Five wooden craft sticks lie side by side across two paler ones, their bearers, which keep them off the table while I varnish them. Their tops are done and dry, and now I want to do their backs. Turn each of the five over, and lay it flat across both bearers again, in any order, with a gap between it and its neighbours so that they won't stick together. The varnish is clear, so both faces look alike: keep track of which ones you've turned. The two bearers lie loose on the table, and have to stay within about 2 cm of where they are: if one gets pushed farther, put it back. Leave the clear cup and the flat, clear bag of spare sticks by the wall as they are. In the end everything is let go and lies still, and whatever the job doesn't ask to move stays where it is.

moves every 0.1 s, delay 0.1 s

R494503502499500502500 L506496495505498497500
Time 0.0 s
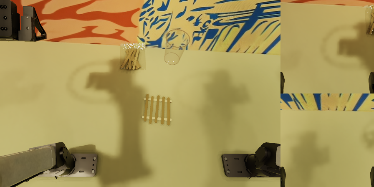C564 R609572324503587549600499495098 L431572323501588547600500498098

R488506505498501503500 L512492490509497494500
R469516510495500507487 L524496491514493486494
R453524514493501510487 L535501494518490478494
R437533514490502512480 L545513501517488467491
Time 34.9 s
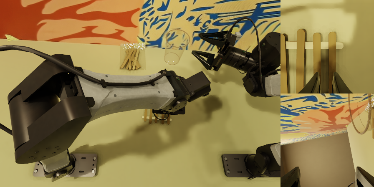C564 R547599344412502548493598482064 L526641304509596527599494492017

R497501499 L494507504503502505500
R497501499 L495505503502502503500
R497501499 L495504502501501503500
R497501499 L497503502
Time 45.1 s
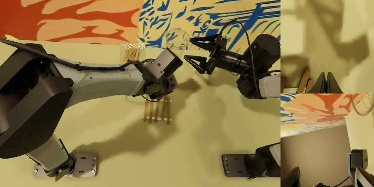C564 R539600339408502540494598481064 L530637322545584531583448521004

R495472502505501499460 L492473511501494489540
R488477498501502495474 L484465517500491479539
R482485493499503490492 L475466523498487472521
R474505485495502482500 L464470525495487467509
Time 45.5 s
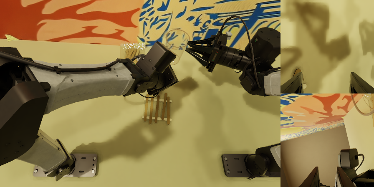C564 R538598339409509540498596474019 L527627326556574538572435522059

R471517482493502476500 L460471523493489464500
R472531477494499468500 L457467520495492462500
R474541475494496462500 L457464517497496461500
R481540472498492459500 L456473512496500465500
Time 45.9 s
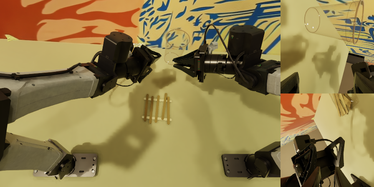C564 R528610329416544531526583451018 L513614338573544552536410526064

R484536472501488458500 L455485509494503469500
R489534472504484457500 L460489504496506475500
R492533472505481456500 L466491502497508480500
R495533475506478457500 L478501499495509487500
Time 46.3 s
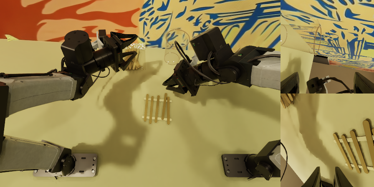C564 R522623315442581511567555451018 L496601345581512557503401517064

R495533479507476458500 L486506498493508492500
R496532486507478465500 L498511495493507496500
R497531491507481471500 L505511495495506498500
R501524497505487480500 L505512497495504499500
